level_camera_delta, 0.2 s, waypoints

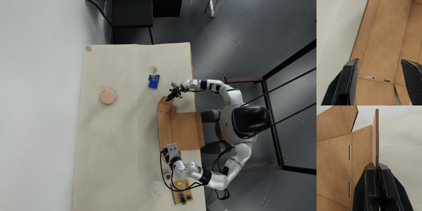R 56 1059 315, -79 -2 -61, -57 39 72, 2. L 52 949 12, -26 76 59, 95 9 31, 44. Camera 1143, 0 97 25, 100 0 0

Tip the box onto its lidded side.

R505503505501499512498 L497491523501513504499
